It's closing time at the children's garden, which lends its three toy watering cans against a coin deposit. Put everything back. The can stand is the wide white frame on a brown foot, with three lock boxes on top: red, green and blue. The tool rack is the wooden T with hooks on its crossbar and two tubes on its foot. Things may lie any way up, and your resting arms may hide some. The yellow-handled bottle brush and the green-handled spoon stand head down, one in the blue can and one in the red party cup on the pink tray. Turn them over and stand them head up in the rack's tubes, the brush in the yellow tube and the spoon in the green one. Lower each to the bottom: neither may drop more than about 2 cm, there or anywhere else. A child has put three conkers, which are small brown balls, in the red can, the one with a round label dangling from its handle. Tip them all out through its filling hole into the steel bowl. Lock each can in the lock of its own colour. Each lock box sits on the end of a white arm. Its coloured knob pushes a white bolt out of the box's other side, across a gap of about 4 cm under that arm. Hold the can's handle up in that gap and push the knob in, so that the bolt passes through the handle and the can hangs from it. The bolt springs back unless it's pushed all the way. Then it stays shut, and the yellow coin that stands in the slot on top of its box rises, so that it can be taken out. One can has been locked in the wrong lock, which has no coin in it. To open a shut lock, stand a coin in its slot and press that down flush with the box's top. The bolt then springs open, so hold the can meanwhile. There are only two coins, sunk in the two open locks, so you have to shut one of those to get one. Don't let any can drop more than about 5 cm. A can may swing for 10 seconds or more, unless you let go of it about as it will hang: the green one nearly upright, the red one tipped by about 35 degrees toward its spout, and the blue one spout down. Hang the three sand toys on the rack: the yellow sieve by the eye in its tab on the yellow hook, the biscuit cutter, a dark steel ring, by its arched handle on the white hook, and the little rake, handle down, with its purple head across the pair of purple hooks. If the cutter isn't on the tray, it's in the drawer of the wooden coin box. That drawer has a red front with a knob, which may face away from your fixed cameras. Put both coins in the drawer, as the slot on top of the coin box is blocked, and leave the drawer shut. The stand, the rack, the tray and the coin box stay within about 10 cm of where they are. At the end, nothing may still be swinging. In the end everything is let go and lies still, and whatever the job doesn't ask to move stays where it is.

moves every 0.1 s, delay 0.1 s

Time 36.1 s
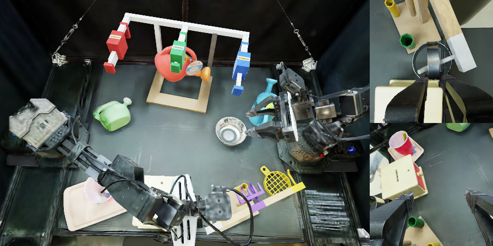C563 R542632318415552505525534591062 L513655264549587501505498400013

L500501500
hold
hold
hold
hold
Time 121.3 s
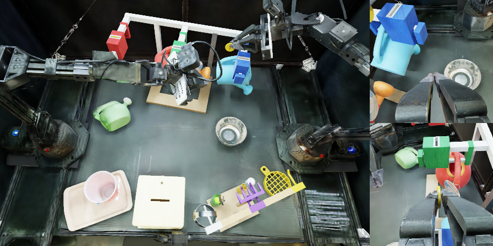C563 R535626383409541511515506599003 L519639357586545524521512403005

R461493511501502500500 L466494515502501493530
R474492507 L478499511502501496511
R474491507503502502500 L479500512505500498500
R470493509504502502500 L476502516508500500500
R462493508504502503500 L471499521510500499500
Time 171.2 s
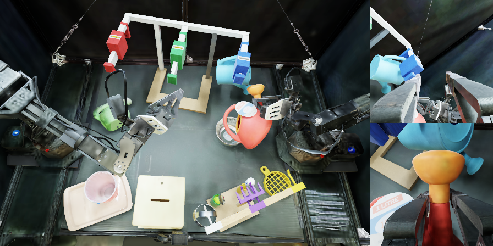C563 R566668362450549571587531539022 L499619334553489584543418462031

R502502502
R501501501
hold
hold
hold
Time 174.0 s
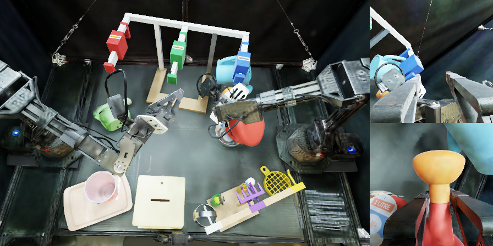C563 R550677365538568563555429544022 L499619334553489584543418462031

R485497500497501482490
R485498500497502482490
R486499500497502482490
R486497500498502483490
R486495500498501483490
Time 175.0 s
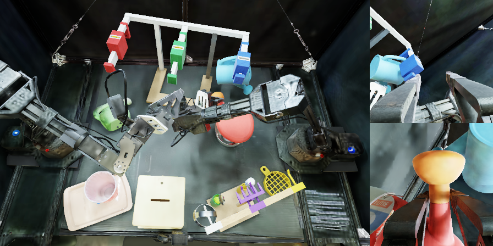C563 R540683366574534558500414551022 L499619334553489584543418462031

R495491499500502496490
R496490499500502499490
R496490499500501501490
R499488499501501507490
R501486499502501513490
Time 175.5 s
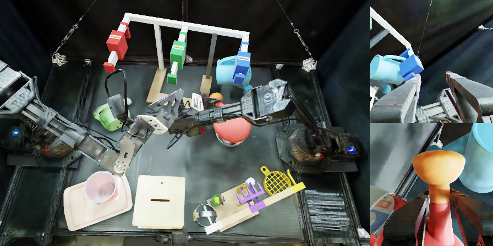C563 R539684366577527557491415552022 L499619334553489584543418462031

R504483498503501520490
R507481497503501525490
R509480497503501528490
R510481496503501528490
R511481495503501528490
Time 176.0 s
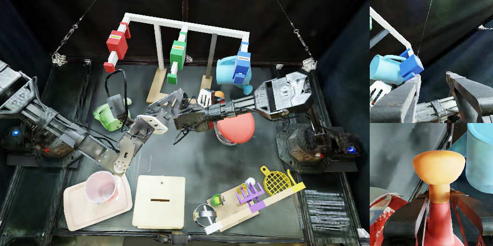C563 R541683366570541558510413549022 L499619334553489584543418462031

R511480494503500528490
R511481494503500528490
R511482493503500528490
R511482493502500528490
R512482493502499528490
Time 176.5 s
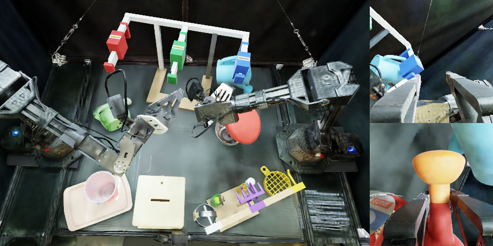C563 R547678366550562561543422544022 L499619334553489584543418462031

R512481493502499527490
R511480493503499526490
R510482494503500523490
R509483495502500520490
R507486495501500516490
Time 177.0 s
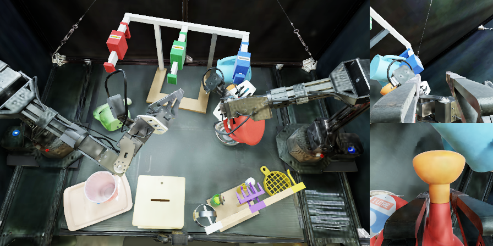C563 R552673365528572563566438542022 L499619334553489584543418462031

R505489495501499513490
R502491495501499510490
R501492496500500509490
R500493496500500507490
R500493496500500505490
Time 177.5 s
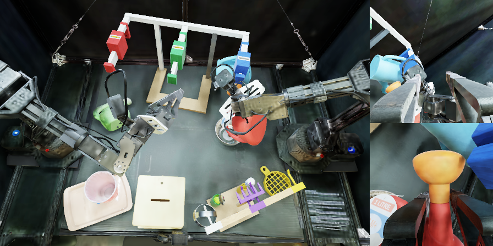C563 R554671365519574564573446541022 L499619334553489584543418462031

R500494496500500504490
R499494496500500504490
R499495497500500503490
R500497498
hold
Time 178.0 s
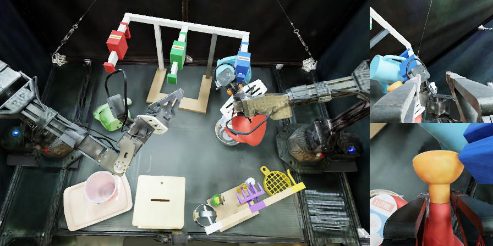C563 R554670364516575564575448541022 L499619334553489584543418462031

hold
hold
hold
R499500497496501502490 L499500506499505502500
R498500493493503505490 L498500513497510503500
R491499489489505509490 L496499521496515504500
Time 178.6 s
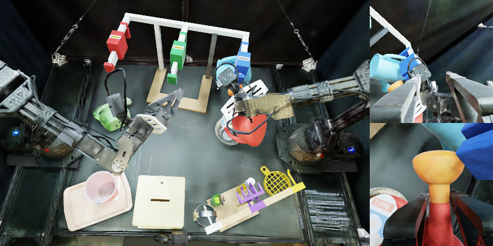C563 R554670363515577562576451542022 L499619334556490582542418461031

R484498487487506512490 L495500527496518505500
R472495488488507516490 L493500528495520504510
R462493489490508518490 L492501527495521504510
R469493494493506513490 L495502517496514503506
R470487498497508513490 L493504516495514502500
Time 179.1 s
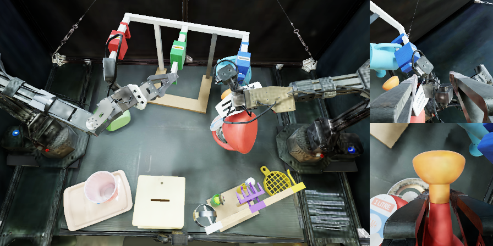C563 R546669356505587548587472541022 L496617345577499564535416457040

R466480502500510515490 L492506515494517502500
R472483503501508512490 L493504515495513502500
R476477506503508513490 L493505516494512501500
R477468508505510515490 L492506514492515501500
R483474507504507511490 L494505512494510501500
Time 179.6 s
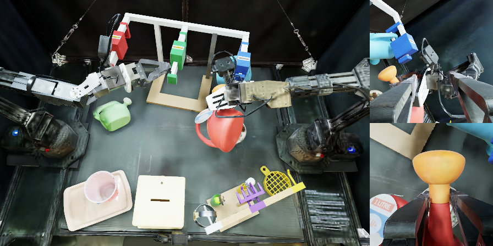C563 R536663357495587549595489528022 L491616351589504545526413458040

R487471507504507511490 L494506514494509502500
R488464509505510514490 L494506511492512502500
R489470507504507512490 L496506511494509501500
R492467509505508512490 L496505513493509502500
R492461512506510514490 L496505509492512503500
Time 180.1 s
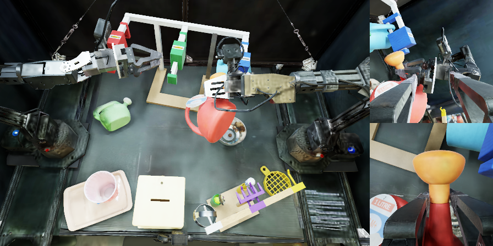C563 R532652360489583555599504514022 L487616357595507531519409463040

R493468510505507511490 L497504510493509502500
R495467512505508512490 L497502512494509504500
R496462514506510514490 L497499510494513505500
R497469512505508511490 L498498511496509504500
R498467514506509511490 L499498513496508505500
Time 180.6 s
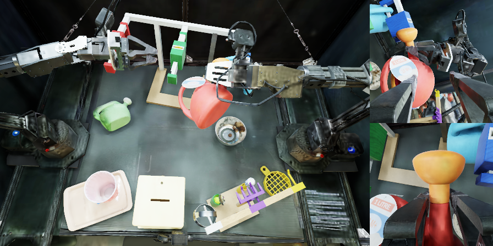C563 R531640364484576563598520501022 L484616361598513514517407468040

R499462517507511513490 L502497510495510506500
R500459520508513515490 L501497513494510507500
R501462520508512513490 L502498514495508506500
R501469516506509510490 L503499510496506505500
R501474515505508508490 L505499507497504503500
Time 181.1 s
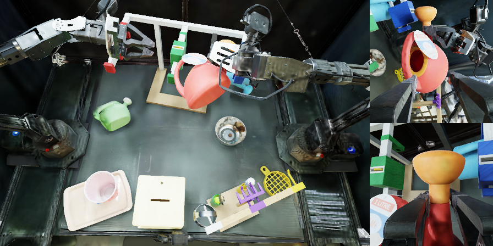C563 R531627370483567573592536488022 L482614364598522500521407469040

R501477514505507508490 L505499506497502502500
R502479514505506507490 L505499507497501502500
R501484511504505505490 L505499507497501502500
R501486510503504504490 L505500507497501501500
R501486510503504504490 L505500506
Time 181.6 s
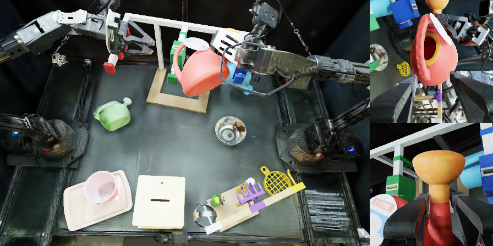C563 R532620373484561577587545482022 L482614365597526496523408469040

R501486510503504504490 L505501505
R501487510503504504490 L505501505
R500488509503503503490 L505500505
R500489509503503503490 L504500504
R500491508502503502490 L502499502
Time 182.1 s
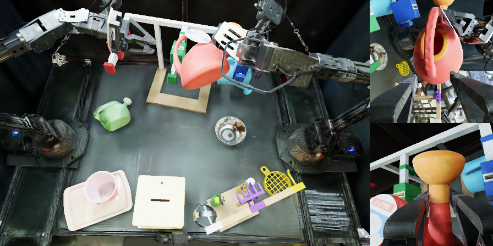C563 R532617375484558580585550480022 L482614366597526495523407471040

R499494506
R499495506
R499495505
R499495506
R499497504
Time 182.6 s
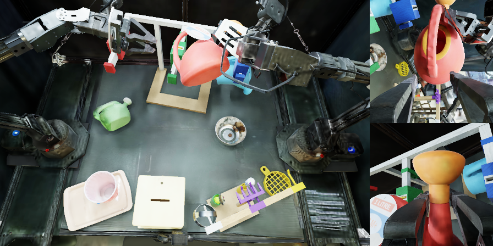C563 R532616376485558580583551479022 L483614367597526495523407472040

R499498503
hold
hold
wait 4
L511502499
L521505498499499501500
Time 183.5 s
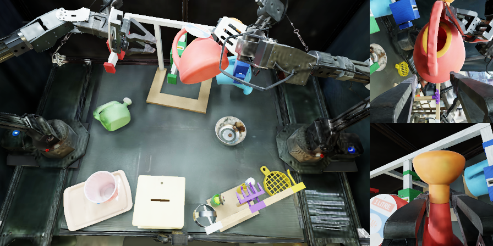C563 R532615377486557581583551479022 L483614367597525495523407472040

L518504497
L518503495
L517503498499500500500
L515503497
L514503497
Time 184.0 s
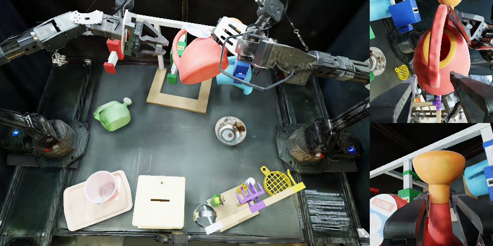C563 R532615377486557581583551479022 L491616367596526496524407473040

L512501497
L511501497
L510500497
L506500497
L506500496
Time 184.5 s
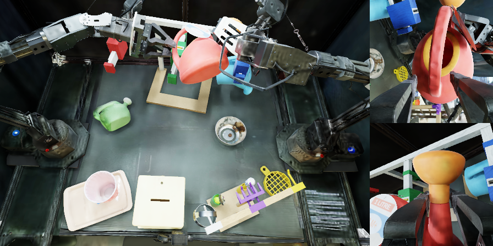C563 R532615377486557581583551479022 L496617367596527496525407473040

L507500497
L508500496
L506500497
L503499497
L501498497
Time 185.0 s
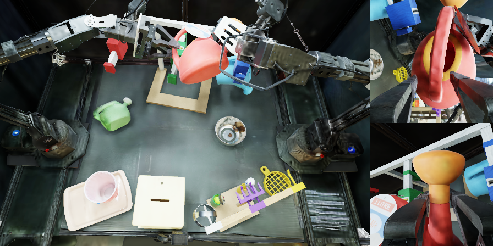C563 R532615377486557581583551479022 L498618366596527496525407474040

L501499497
L501499497
L500498497500500500460
L500499497500500500460
L500499498500500500473
L500499500500500500486
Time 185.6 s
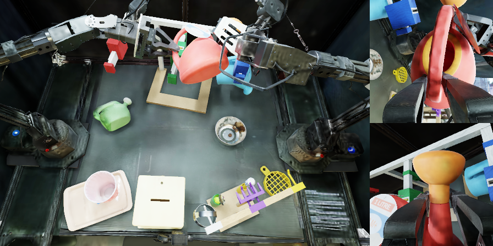C563 R532615377486557581583551479022 L499618366596527496525407473015

L500499500500500500486
L499499499500500500486
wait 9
R500501499500500500516
R501500500500500500516
R501500499500500500513
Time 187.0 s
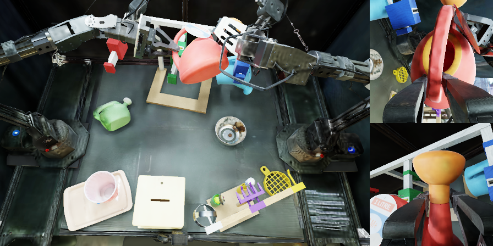C563 R532615377486557581583551479023 L499618366596527496525407474015

hold
hold
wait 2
R502494491
R504488483
R504480473 L490497503503501501490
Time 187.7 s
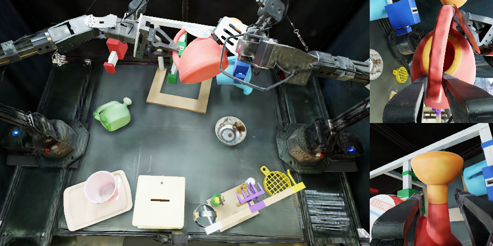C563 R533614376486557581583551478037 L498618366596527496525407473015

R504476468 L480493506507503503490
R495483472502498499500 L469489511510503505490
R485492477504497497500 L464487517511503506490
R479498481505497495500 L464484516510503506490
R471504486506496494500 L463484516509503507490
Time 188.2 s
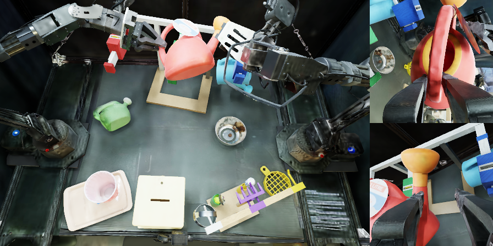C563 R532608365486555582584551480037 L490615367594532494528411463015

R464509490508494494500 L463485515509503508490
R459512492509493494500 L462485515508502508490
R472508494506494496500 L475491512505501505490
R472508495506494496463 L474492511506500506490
R466509496507493496463 L469491511507501508490
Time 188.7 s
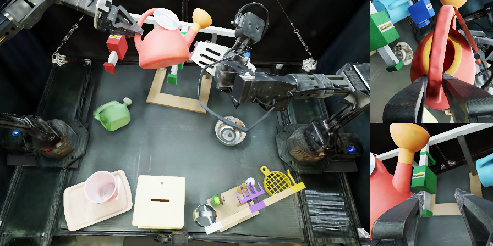C563 R518612361484547587589544492030 L473609373590544494536420451015

R460512495508491495476 L462488514508500509490
R472508496506493497495 L473492512506499506490
R472508496506493498500 L474493511506499507490
R467509497507492497500 L470494510507499509490
R460512496508491496500 L462493514509498511490
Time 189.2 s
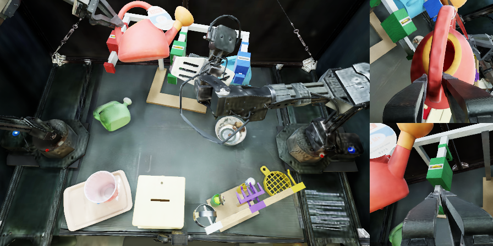C563 R505617360478540589592539505000 L460606376584555498544430443015

R473507497506494498500 L474496512506498507490
R473508499506494498500 L475496511506497507490
R468509501507492498500 L472497511507497509490
R462512501508491497500 L466496513509496511490
R475507501506494498500 L477498511506497507490
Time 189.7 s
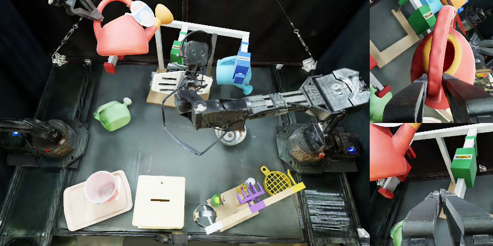C563 R491623359469532589592533520000 L446603380576565507554444437015

R475505504506494499500 L478499511505497508490
R470507505507493499500 L475500513506496509490
R463512506509491498500 L469500515508495511490
R476506506506495499500 L479500512505496507490
R475505506506494499500 L479501512505496508490
